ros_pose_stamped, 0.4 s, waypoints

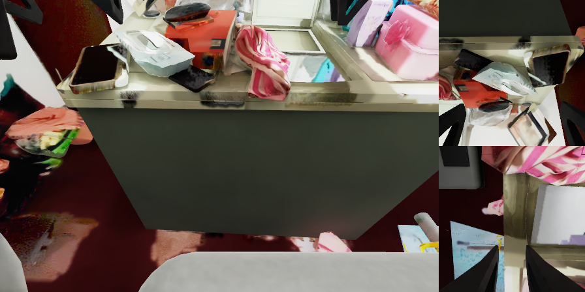R 462 -139 132, -3 0 -100, 100 0 -3, 26. L 334 217 168, 57 0 -82, 0 100 0, 89. Base. Camera 64 59 236, 70 0 -72, 0 -100 0
right_pose: {position: {x: 0.4616, y: -0.1387, z: 0.1321}, orientation: {x: -0.708, y: -0.706, z: 0.009, w: 0.012}}
right_gripper: {position: 0.0256}
left_pose: {position: {x: 0.3342, y: 0.2170, z: 0.1679}, orientation: {x: 0.000, y: 0.955, z: 0.000, w: 0.297}}
left_gripper: {position: 0.0893}
base: {forward: 0.0000, left: 0.0000, turn_left: 0.000}

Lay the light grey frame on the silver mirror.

right_pose: {position: {x: 0.4617, y: -0.1388, z: 0.1321}, orientation: {x: -0.708, y: -0.706, z: 0.008, w: 0.012}}
right_gripper: {position: 0.0254}
left_pose: {position: {x: 0.3343, y: 0.2168, z: 0.1676}, orientation: {x: 0.001, y: 0.955, z: 0.000, w: 0.298}}
base: {forward: 0.0203, left: -0.0004, turn_left: 0.000}
